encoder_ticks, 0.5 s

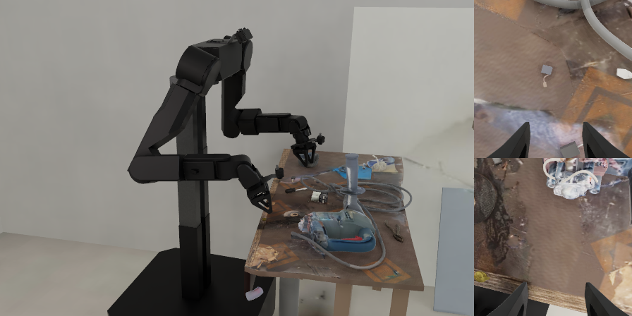R joints 23 21 -3 -118 -21 12 64, 373 -248 103, 47 17 -86, 34 -94 0, 45. L joints -9 -21 -1 108 21 -15 -78, 422 258 86, 32 -9 -94, -39 -92 -4, 40. Torso joints 42. Base. Camera 699 -1629 792, -28 90 -34, 95 30 0
2307,2285,2016,707,1806,2188,2778,45,1946,1805,2032,3281,2285,1878,1161,40,42,0,0,2048

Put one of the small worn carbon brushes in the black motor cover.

2307,2285,2016,707,1806,2188,2778,45,2109,1721,1880,3121,2377,1772,1088,38,42,0,0,2048
